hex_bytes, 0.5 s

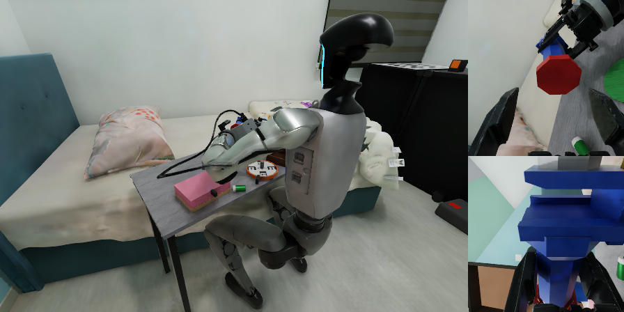R 21 335 884, -96 -19 19, -20 98 -6, 40. L 1 316 765, 20 11 97, 50 84 -20, 79. Camera 563, 0 49 87, 100 0 0

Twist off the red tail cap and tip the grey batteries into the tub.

8078037FF7FF7F67FCFFF800800800800800800001
